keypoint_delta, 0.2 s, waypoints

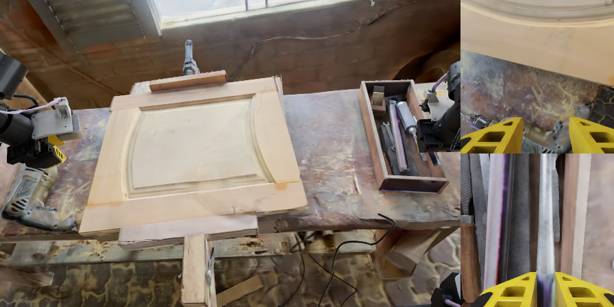R 412 575 417, 11 96 26, 99 -8 -11, 12. L -412 433 371, 13 95 28, 28 23 -93, 34. Camera 666, -9 79 60, 99 11 0

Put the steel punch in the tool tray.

R498524505516501488492502491 L500500500501501496499499504
